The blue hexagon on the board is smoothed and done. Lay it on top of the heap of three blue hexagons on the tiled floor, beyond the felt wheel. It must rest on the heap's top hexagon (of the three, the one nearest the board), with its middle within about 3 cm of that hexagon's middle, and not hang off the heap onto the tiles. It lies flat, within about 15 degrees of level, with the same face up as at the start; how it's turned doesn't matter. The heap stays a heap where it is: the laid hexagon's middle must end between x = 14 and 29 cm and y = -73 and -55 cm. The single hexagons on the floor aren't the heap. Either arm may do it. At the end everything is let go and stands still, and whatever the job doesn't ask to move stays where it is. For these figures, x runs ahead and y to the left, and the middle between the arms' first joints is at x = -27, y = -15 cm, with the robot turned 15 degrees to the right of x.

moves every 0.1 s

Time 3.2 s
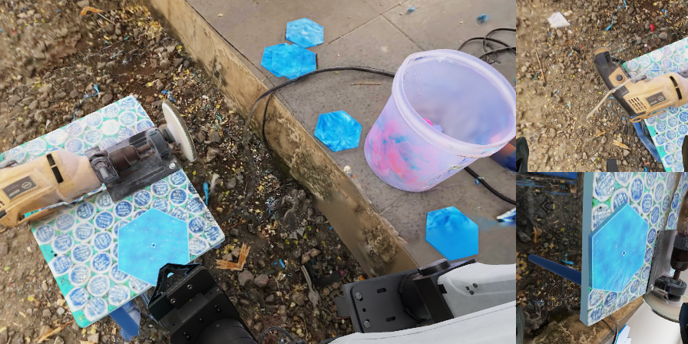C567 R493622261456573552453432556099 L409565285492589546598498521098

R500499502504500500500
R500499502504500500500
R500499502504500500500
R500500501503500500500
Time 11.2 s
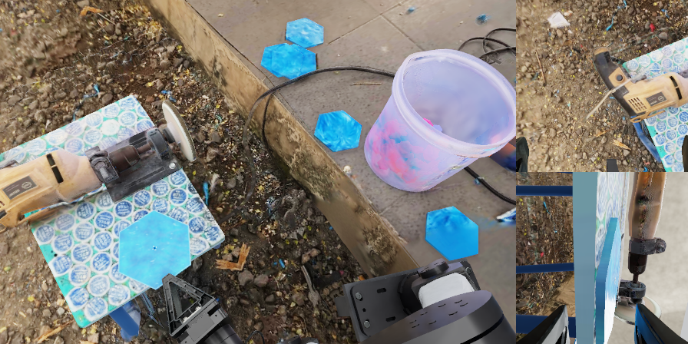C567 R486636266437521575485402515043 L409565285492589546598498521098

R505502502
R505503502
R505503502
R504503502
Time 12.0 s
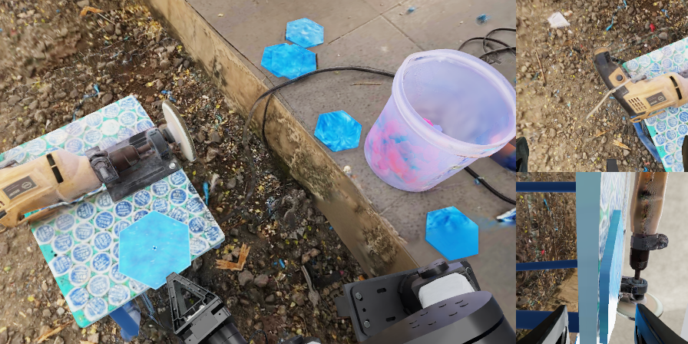C567 R488637267438521576485402515043 L409565285492589546598498521098

hold
hold
hold
R494502508497500498528
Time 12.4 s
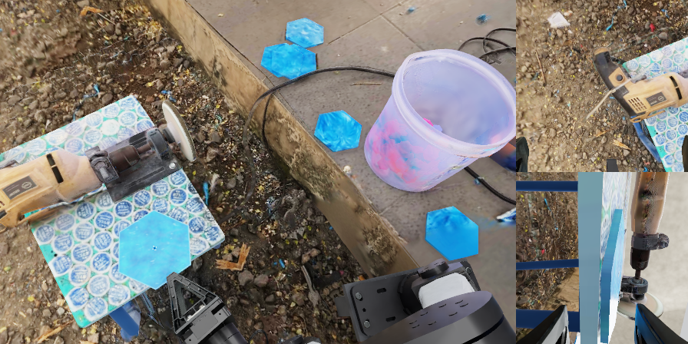C567 R488637267438522576484402515049 L409565285492589546598498521098

R489505517495500496528
R482507525494500496517
R476507530495499497500
R473510524496497499500
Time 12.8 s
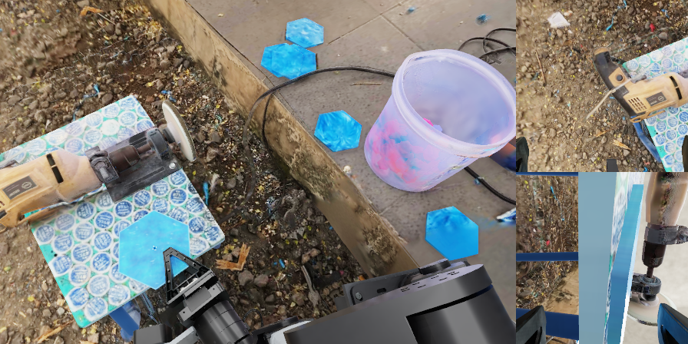C567 R486640276443527577480404519071 L409565285492589546598498521098

R470515518497495501500
R475525508497495501500
R481529503498495502500
R485521497498495503500
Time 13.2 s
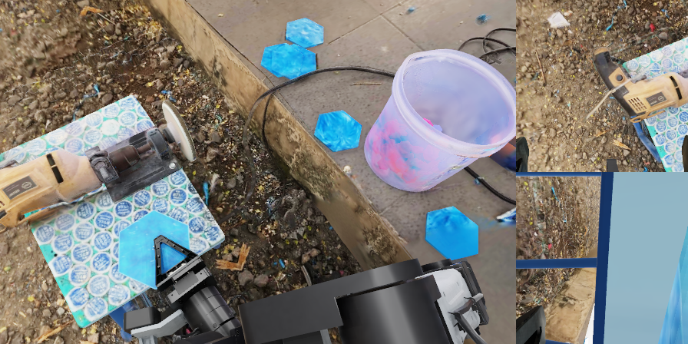C567 R482645280443526578483403520072 L409565285492589546598498521098

R491522495498495500500
R498523488498494496500
R503524482498494494500
R508524478498494493500
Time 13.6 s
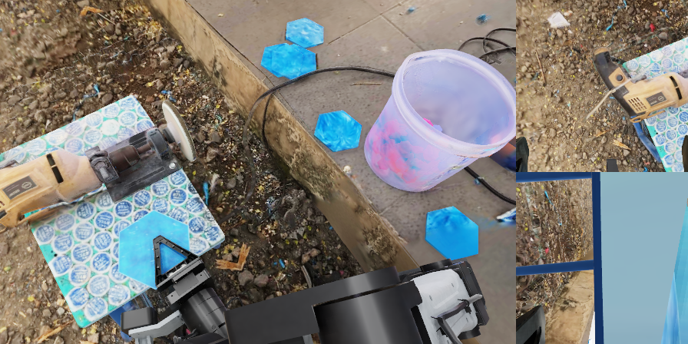C567 R482645279442523578489403520072 L409565285492589546598498521098

R512524473499494492500
R511507480499494492500
R509490489499495491500
R507481494500495492500
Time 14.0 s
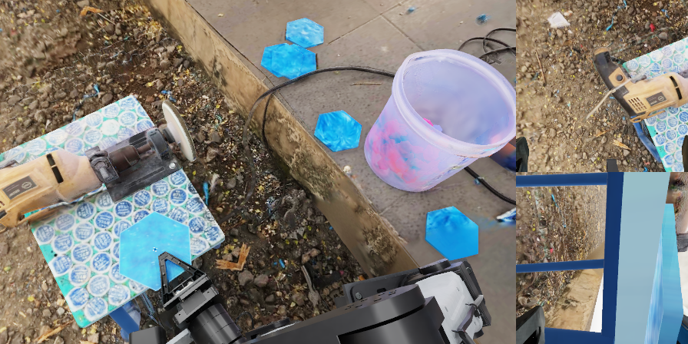C567 R485643273441525577484403519073 L409565285492589546598498521098

R501473495501497497500
R500481491501497500487
R503491489502497499487
R506496489503498499493
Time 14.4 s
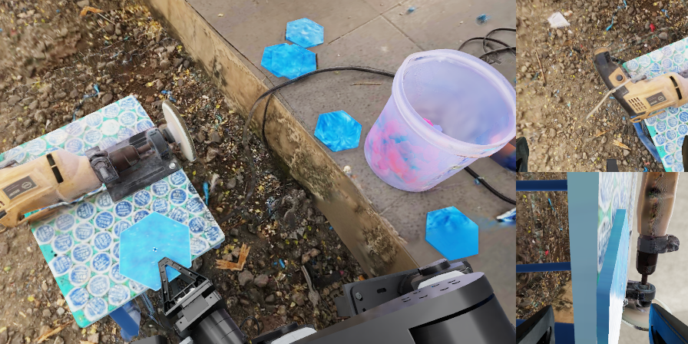C567 R485638271439525575483403518060 L409565285492589546598498521098

R505495491
R504493494
R503494495501501502482
R503495494501501503482
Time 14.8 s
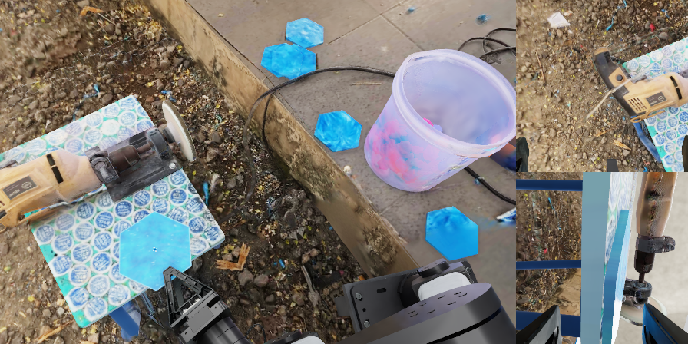C567 R487638268438524575482403516048 L409565285492589546598498521098

R504496493501501503490
R502497496
R501498499
R500498501
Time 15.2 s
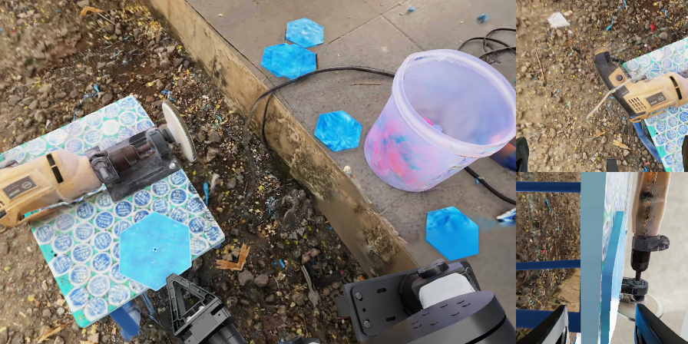C567 R488637267438522575484403515043 L409565285492589546598498521098

hold
hold
hold
hold
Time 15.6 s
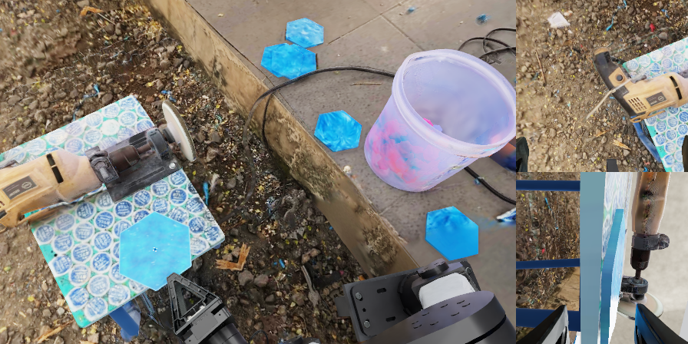C567 R488637267438522576484402515043 L409565285492589546598498521098

R494502508497500499528
R489505517495500497528
R482507524494500496517
R477508529495499496500
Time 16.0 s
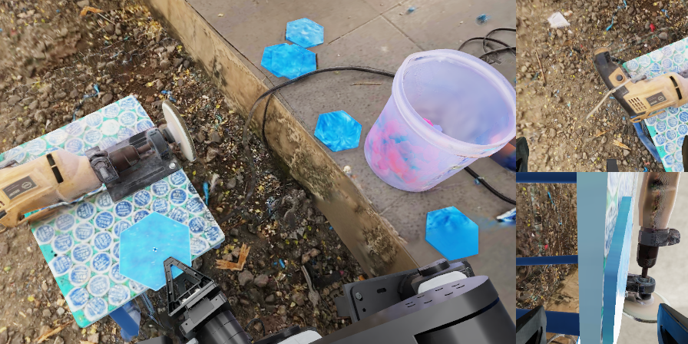C567 R487639273442525577482403518071 L409565285492589546598498521098

R474512523496497498500
R473518517497495499500
R479528508498494500500
R484532502498494500500
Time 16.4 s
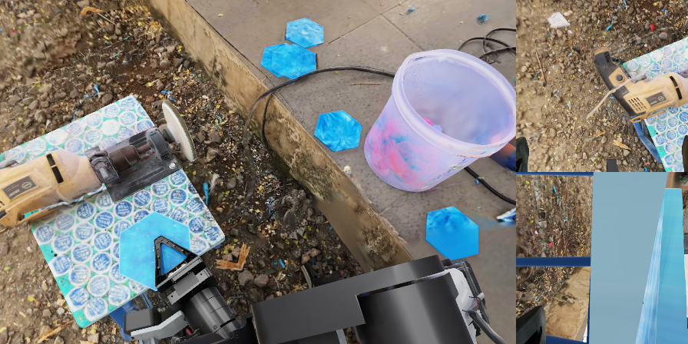C567 R483644279443528577480404520072 L409565285492589546598498521098

R488525496498495502500
R492522494498495500500
R499523488498494497500
R504524482499493494500
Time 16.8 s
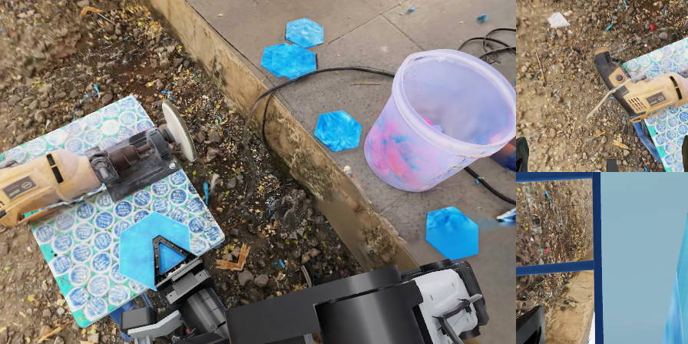C567 R481645279443524579488403520072 L409565285492589546598498521098

R509524479499493493500
R513524474499493492500
R512508480499494492500
R511491489499495491500
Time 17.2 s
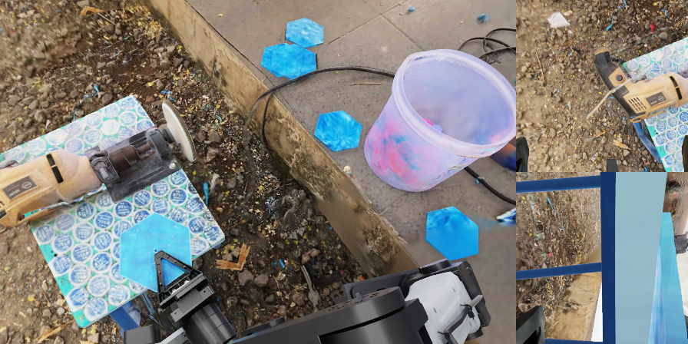C567 R483645274441523577488403520073 L409565285492589546598498521098

R508481494500496492500
R503474496501497497500
R502482491501497499487
R506493489502497498487
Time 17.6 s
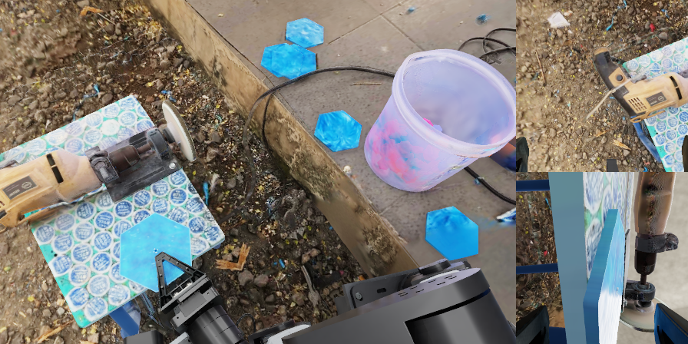C567 R484638272440524576485403519064 L409565285492589546598498521098

R508498489503498497493
R507497491
R506496494
R505496494501500502482
